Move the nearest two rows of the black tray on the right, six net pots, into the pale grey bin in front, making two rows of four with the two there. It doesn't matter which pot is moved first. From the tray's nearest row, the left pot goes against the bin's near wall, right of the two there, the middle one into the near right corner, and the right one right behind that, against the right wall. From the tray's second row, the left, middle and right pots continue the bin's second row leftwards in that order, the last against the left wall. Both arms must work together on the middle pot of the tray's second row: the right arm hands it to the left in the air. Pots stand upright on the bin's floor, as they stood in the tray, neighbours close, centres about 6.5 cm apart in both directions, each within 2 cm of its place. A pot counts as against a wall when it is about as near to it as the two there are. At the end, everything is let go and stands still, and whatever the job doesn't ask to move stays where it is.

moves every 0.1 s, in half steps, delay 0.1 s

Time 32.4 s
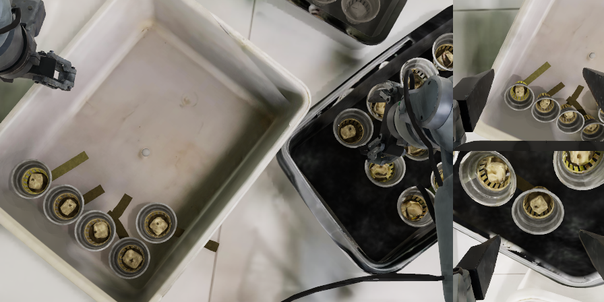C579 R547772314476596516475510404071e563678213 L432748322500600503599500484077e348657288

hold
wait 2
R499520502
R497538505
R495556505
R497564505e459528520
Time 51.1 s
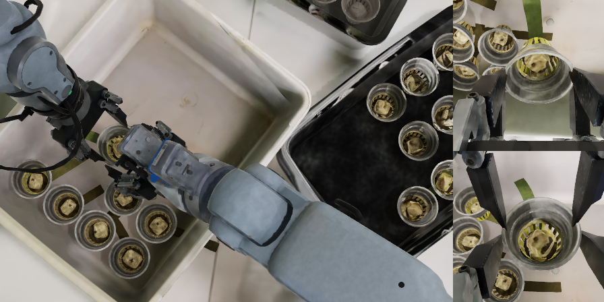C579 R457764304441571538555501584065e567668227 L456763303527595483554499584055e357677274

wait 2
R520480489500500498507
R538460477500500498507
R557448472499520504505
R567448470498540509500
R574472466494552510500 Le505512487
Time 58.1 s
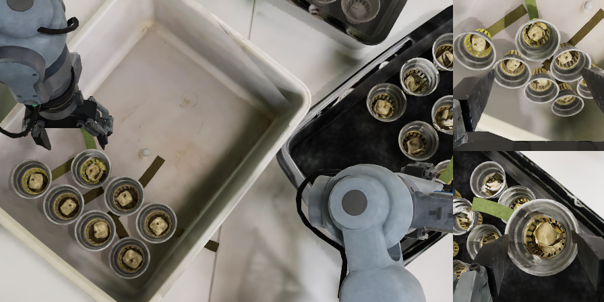C579 R568762286544588515492521403056e545691185 L442762305501597475600498497085e360663294

R378454522502444501490 L491452640520526497508e509446549
R355488521500444502490 L485468641520522499500e513444548
R361496522500444500490e487506495 L480470636519522502500
R357504519499444502490e482510500 L484478600513516501500
R357504519499446502490 L492482574510510500500
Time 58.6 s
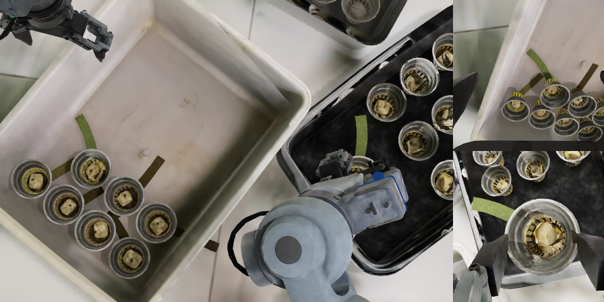C579 R534753293529588537544521413056e548688182 L439751338499600492596499473101e362652304

R359504520500446500490 L496490538504504499500e506442534
R359502522500444502490 L490494521e503456522
R359502520500444502490 L490498509
R361500522500446500490e477518534 L495500503
R361502520500444500490e473520543 L497498503
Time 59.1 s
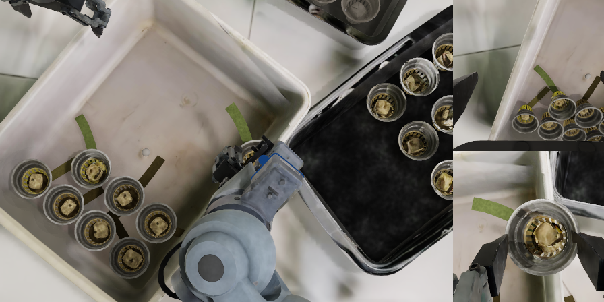C579 R503754298510588546578521441056e546691188 L439750343499600494595499470101e364644309

R363504519500446502490 L499498502e501474512
R367504521500446500490 L499498502e503470514
R365504521500446500490 L495498505
R366504523500446500490e497496603
R368506522500446498490e498488617
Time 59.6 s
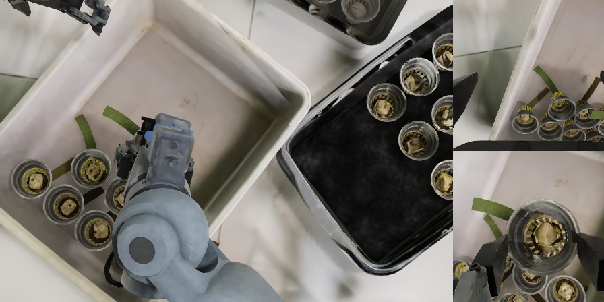C579 R467754303486588545596523485056e540694203 L439749343499600494596499471101e364641310

R380504524501448496490 Le505474511
R385504518500450498490 Le505472513
R415506514500464500490e489476593 L497498505
R442506514500474498490e499468584
R477506507501486496490
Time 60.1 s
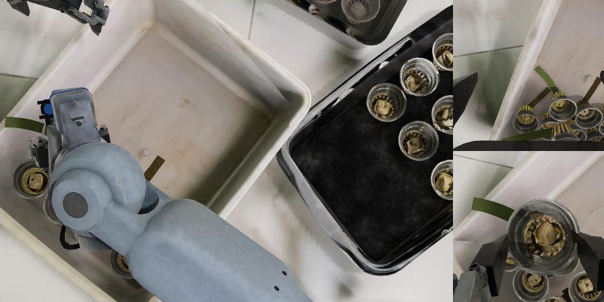C579 R437755307469588535594522527056e537690227 L438749343499600494596500471101e365639311

R493502504
R501504498
hold
hold
hold
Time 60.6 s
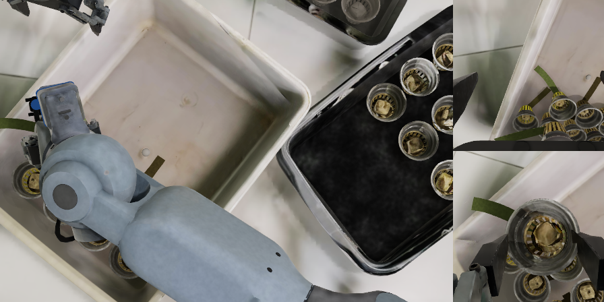C579 R436755308469589535593521529056e537688232 L438749343499600494596499471101e365638312

hold
R486506501
R470512505
R466534502e484490537
R471554500e491484539
R492576502
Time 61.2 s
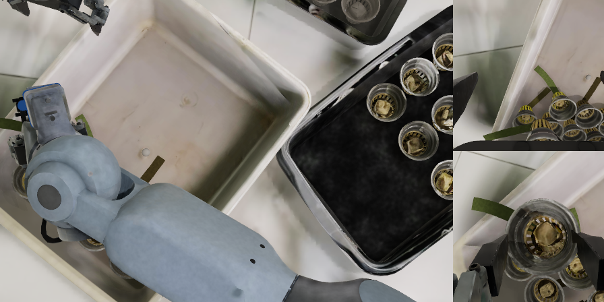C579 R431759309468588535593522528056e534688236 L438749343499600494596499471101e365638312

R498586500
R505590497e489496515
R503586495e488494517
R506572499
R506562499
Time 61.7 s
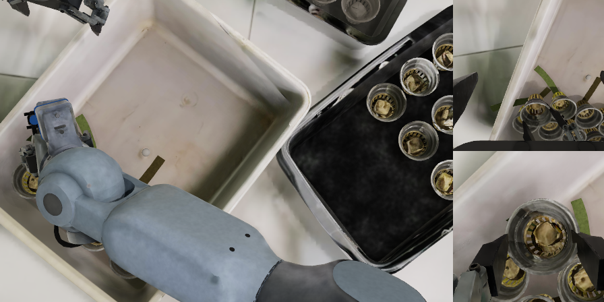C579 R430780309469588535593522529056e530687240 L438749343499600494596499471101e365638312

R501544498
R500532498
R500518498
R499510496
R499504496498500500514
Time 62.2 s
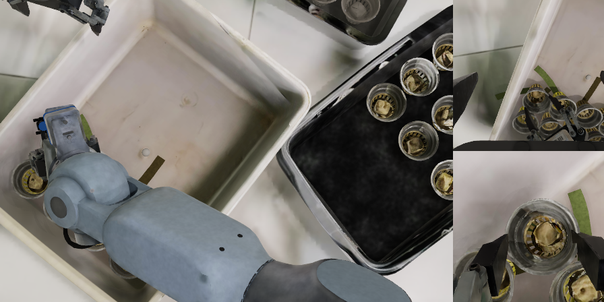C579 R430787309469588535593521528056e528688240 L438749343499600494596499471101e365638312

R499504496498500500511e500496508
R499504496500500500508
hold
hold
hold
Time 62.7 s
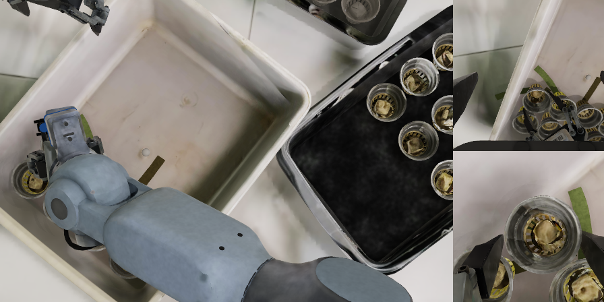C579 R430788309469588535593521529066e529687241 L439749343499600494596499471101e365638312

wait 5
R503470503
R507440503
R512396507500500502536
R518372506500500502536
R539370507503500503526
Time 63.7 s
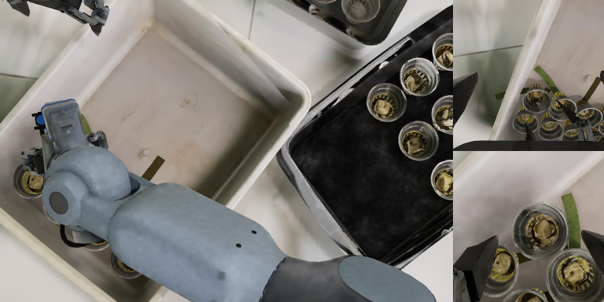C579 R433774309470589534594521527084e535684241 L439749343499600494596499471101e365638312

R558382503503498503508e585446511
R562418500e578440517
R550440505
R526474496
R508490500e510488506
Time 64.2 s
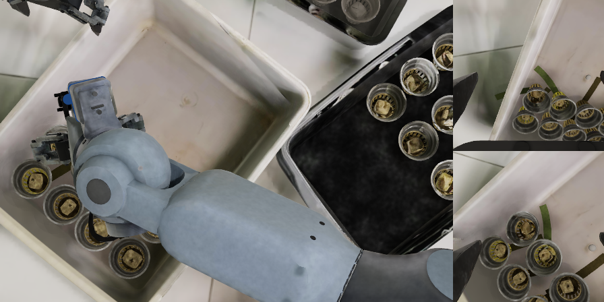C579 R446753309469589535594522528101e550674243 L439749343499600494596499471101e365638312

Re502492508
hold
hold
hold
hold
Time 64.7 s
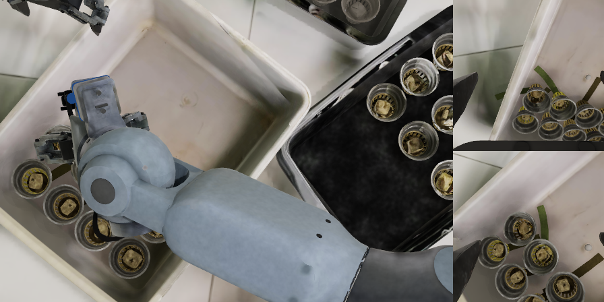C579 R446753309469588535593522528101e552673243 L439749343499600494596499471101e365638312

hold
hold
hold
hold
hold
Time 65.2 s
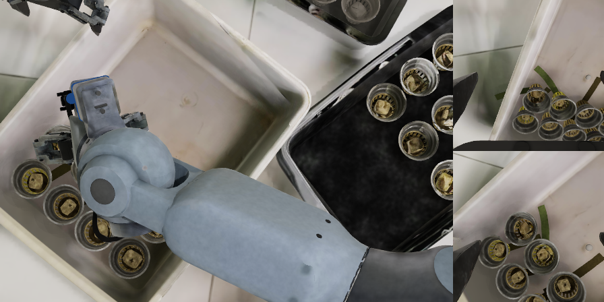C579 R446753309469588535593522528101e552673243 L439749343499600494596499471101e365638312

hold
hold
hold
hold
hold
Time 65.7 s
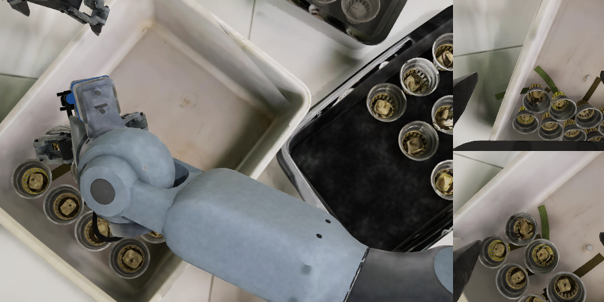C579 R446753309469588535593522528101e552673243 L439749343499600494596499471101e365638312

done
